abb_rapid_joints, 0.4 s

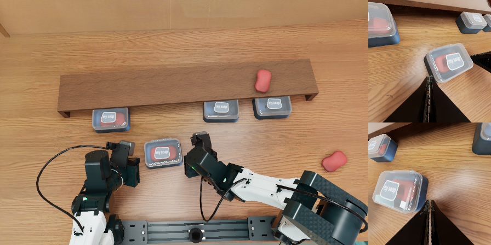R joints 55 91 30 11 11 42, 231 15 33, 52 40 -75, 24 -92 -32, 0. L joints 1 43 11 -19 24 4, 211 186 62, 58 -39 -71, -29 -92 27, 0. Camera 20 36 903, 35 -1 -94, -3 -100 -1
T_ROB_R: MoveAbsJ [55.1,90.6,30.2,10.8,10.6,42.1], vmax, fine, tool0;
T_ROB_R: g_MoveTo 0.0;
T_ROB_L: MoveAbsJ [1.2,43.5,11.0,-18.7,24.2,3.8], vmax, fine, tool0;
T_ROB_L: g_MoveTo 0.0;

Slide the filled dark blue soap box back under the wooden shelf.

T_ROB_R: MoveAbsJ [55.1,90.6,30.2,10.8,10.4,42.1], vmax, fine, tool0;
T_ROB_L: MoveAbsJ [-3.5,45.4,6.0,-10.1,15.3,-13.4], vmax, fine, tool0;
